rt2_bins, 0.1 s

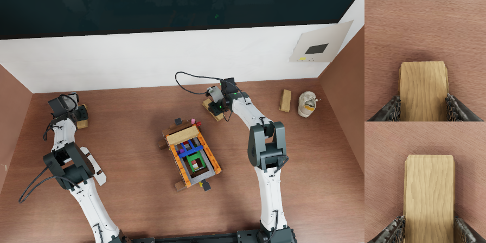R 590 -150 25, 43 25 -87, 51 -86 1, 38. L 620 529 24, 70 12 -70, 16 -99 -1, 38. Camera 57 43 865, 48 -3 -88, -7 -100 -1

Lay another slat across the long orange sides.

0 127 129 130 128 129 128 255 127 127 130 128 129 127 255
